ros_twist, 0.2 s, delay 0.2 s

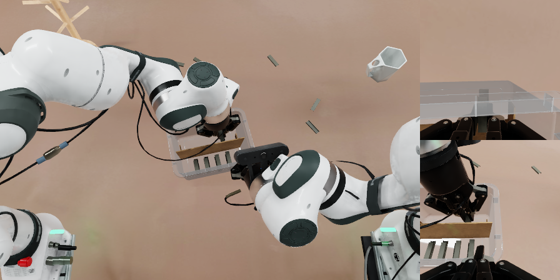R 195 -74 143, 66 15 -74, 21 -98 -2, 0. L 304 -5 53, 1 -14 -99, 21 -97 14, 16. Camera -93 20 1037, 36 1 -93, -1 -100 -1

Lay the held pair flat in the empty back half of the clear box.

right_twist: {linear: {x: -0.001, y: 0.000, z: 0.002}, angular: {x: 0.00, y: 0.00, z: 0.00}}
right_gripper: {position: 0.000}
left_twist: {linear: {x: 0.000, y: -0.002, z: -0.021}, angular: {x: 0.00, y: 0.00, z: 0.00}}
left_gripper: {position: 0.000}
